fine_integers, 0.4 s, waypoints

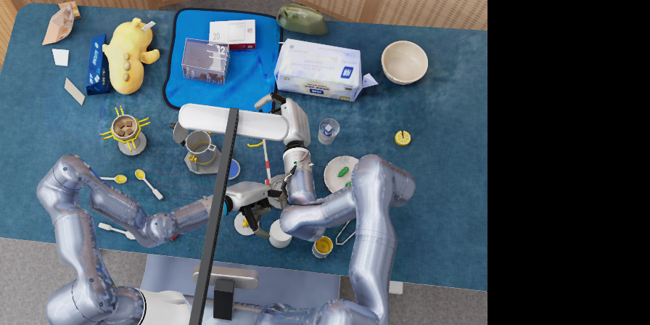R 467 -14 243, 24 96 -15, 97 -24 0, 27, tips -16 100 118, -32 126 137, -27 82 75, -44 82 67, -61 88 57. L 256 -84 115, -48 -86 -16, 87 -43 -25, 71, tips 39 80 128, 56 145 137, 54 83 87, 90 89 99, 80 91 59. Camera -82 -48 1505, 32 3 -95, 11 -99 0
46726,-1449,24335,-15082,-11854,-12969,2714,-1585,9980,11752,-3222,12558,13690,-2704,8174,7454,-4411,8244,6748,-6053,8794,5667,25552,-8411,11480,16283,12680,-16208,7149,3941,7978,12769,5607,14486,13666,5420,8282,8669,9008,8908,9943,8028,9079,5888

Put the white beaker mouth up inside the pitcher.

46735,-1438,24354,-15084,-11856,-12967,3285,-1567,10024,11690,-3224,12481,13671,-2703,8174,7453,-4411,8244,6747,-6053,8794,5667,24838,-9600,9446,16554,12721,-16307,7991,3925,8024,12739,5619,14429,13666,5417,8281,8666,9008,8907,9943,8027,9078,5886
